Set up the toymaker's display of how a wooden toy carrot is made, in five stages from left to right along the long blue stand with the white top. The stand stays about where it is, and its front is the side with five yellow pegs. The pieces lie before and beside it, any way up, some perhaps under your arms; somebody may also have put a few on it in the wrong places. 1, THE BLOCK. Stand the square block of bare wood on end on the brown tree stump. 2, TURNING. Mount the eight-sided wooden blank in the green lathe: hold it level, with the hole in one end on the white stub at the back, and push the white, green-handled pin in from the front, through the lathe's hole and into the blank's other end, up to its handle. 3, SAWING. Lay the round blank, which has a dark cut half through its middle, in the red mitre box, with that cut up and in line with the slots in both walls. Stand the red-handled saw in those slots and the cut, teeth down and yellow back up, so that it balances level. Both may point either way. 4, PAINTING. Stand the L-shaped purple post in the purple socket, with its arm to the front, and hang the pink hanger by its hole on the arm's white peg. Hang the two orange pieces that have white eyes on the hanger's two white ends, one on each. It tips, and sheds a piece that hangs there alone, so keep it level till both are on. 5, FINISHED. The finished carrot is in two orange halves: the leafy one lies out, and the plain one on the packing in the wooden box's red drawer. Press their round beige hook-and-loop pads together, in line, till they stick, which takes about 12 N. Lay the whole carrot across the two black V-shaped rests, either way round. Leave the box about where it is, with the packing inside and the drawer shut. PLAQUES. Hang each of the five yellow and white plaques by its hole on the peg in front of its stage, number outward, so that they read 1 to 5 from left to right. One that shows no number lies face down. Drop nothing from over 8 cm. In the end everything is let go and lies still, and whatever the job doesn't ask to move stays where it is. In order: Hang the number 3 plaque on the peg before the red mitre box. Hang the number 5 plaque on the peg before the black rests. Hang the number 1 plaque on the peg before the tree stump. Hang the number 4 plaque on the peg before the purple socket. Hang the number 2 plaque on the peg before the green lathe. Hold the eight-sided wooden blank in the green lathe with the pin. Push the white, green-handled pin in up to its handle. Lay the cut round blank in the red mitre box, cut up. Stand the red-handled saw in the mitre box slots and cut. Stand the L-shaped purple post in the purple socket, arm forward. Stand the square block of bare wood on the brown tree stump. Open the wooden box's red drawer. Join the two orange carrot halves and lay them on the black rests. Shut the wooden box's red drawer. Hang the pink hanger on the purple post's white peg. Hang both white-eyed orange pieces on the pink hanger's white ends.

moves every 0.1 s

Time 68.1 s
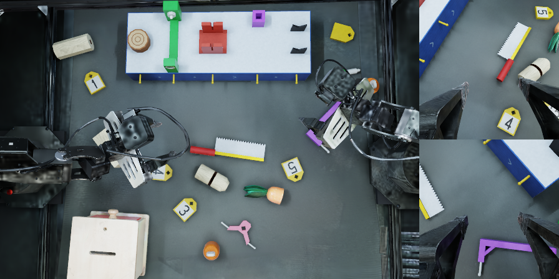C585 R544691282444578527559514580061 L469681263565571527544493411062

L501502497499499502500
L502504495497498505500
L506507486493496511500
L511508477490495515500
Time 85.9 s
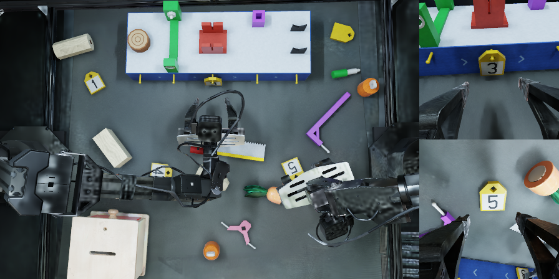C585 R540702243495599516407501462056 L490700290501536593600499499061

hold
hold
hold
hold
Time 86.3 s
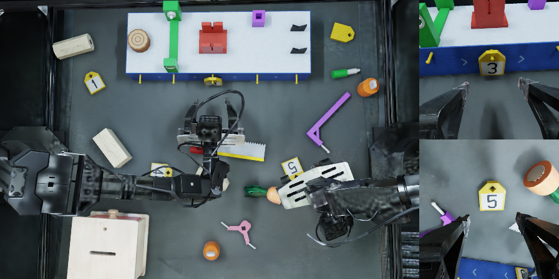C585 R539702243495599516407502462056 L490700290501536593600499499061

hold
R503506501500501499500
R506513502
R505522504
R504529506501501498500
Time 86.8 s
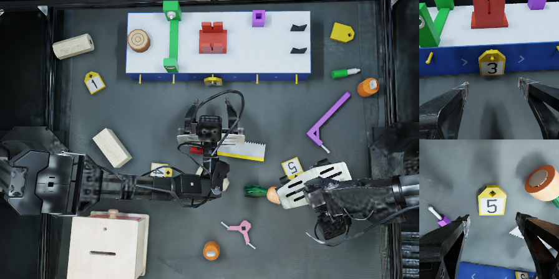C585 R539706243495599516408502461056 L490700290501536593600499499061

R503530507
R504529508
R505522507
R505514506
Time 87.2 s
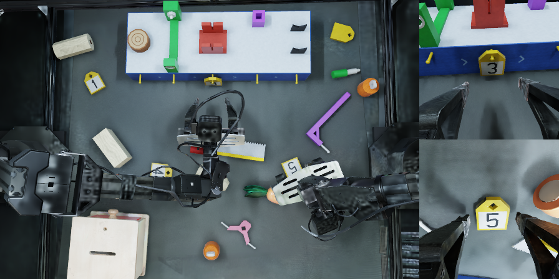C585 R538714244496599516408502462056 L490700290501536593600499499061

R502506504501501500500
R499502503500501501500
R500500503
R501500503
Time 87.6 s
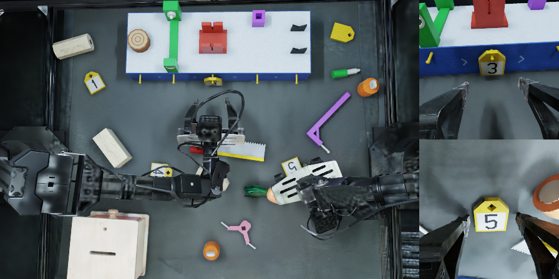C585 R538714244495599516408502462056 L490700290501536593600499499061

R501500503
R502501502
R501500502
R502500502
R502501502
R502500501
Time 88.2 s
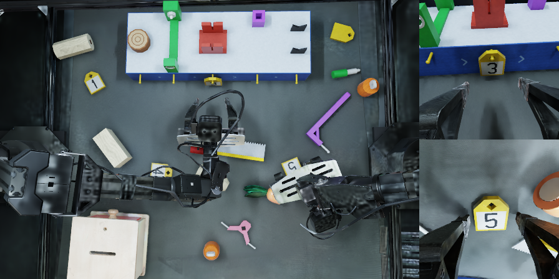C585 R538714244495599516407501462056 L490700290501536593600499499061

R503500501
hold
hold
hold
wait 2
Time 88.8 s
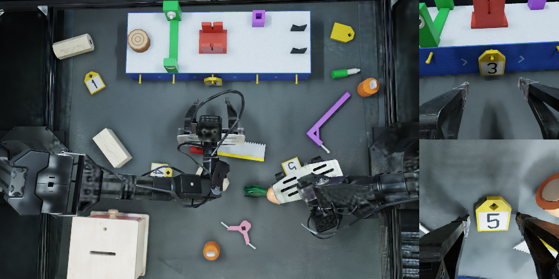C585 R538714245495599516407502462056 L490700290501536593600499499061

R499500500500500500475
R499500500500500500475
R500501500500501500485
R500500500501500500491
